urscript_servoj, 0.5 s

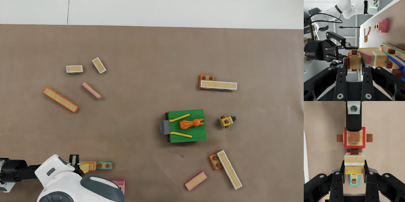R joints 33 27 35 -93 -13 130 -18, 307 253 144, 0 26 -97, 100 -2 0, 32. L joints 11 2 19 -152 -59 74 -111, 307 326 144, -2 -100 0, 0 0 -100, 31. Camera 452 1 864, 15 -2 -99, 0 -100 2
servoj([0.5814, 0.4737, 0.6037, -1.6250, -0.2262, 2.2615, -0.3076]) # right
rq_move(162) # right
servoj([0.1844, 0.0373, 0.3386, -2.6528, -1.0265, 1.2976, -1.9420]) # left
rq_move(165) # left

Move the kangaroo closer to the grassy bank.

servoj([0.5848, 0.4780, 0.6025, -1.6123, -0.2319, 2.2588, -0.3054]) # right
rq_move(254) # right
servoj([0.1779, 0.0521, 0.3283, -2.6652, -1.0321, 1.3102, -1.9196]) # left
rq_move(254) # left
